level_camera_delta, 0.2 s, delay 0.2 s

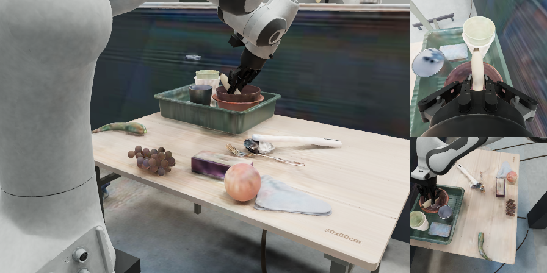R 98 271 1173, -38 85 36, 69 0 72, 28. Camera 363, 0 35 94, 100 0 0

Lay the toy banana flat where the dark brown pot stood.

R499446499499507499472
